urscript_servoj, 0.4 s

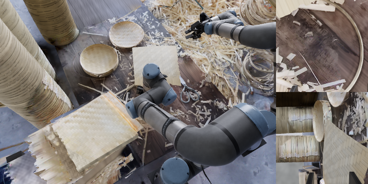R joints -105 -133 -81 -73 164 -18, 699 -303 168, 17 95 -26, -5 -26 -96, 49. L joints -85 -84 -131 -51 85 51, 412 133 122, 8 -8 -99, -72 -69 -1, 88. Camera -120 488 1216, 47 -25 -85, -47 -88 0
servoj([-1.8254, -2.3294, -1.4141, -1.2669, 2.8668, -0.3090]) # right
rq_move(112) # right
servoj([-1.4749, -1.4733, -2.2805, -0.8869, 1.4918, 0.8929]) # left
rq_move(0) # left

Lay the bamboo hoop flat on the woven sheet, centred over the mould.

rq_move(110) # right
servoj([-1.6760, -1.6271, -2.3787, -0.7085, 1.5757, 0.9384]) # left
